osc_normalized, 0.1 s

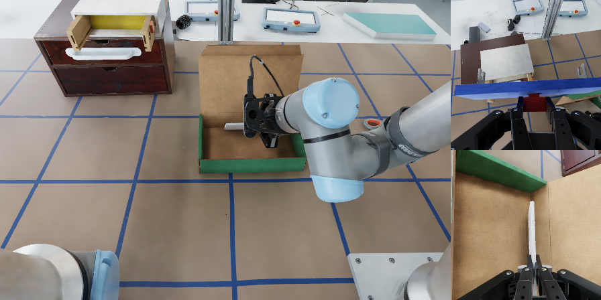R 430 -78 87, 63 21 -75, 77 2 64, 6. L 517 231 502, 49 -9 -87, -18 -98 0, 36. Camera -78 32 577, 65 -3 -76, -2 -100 2

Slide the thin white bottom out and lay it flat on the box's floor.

[-0.010, -0.003, -0.009, 0.001, 0.042, 0.000, 0.41, 0.000, 0.000, 0.000, 0.000, 0.000, 0.000, 1.00]
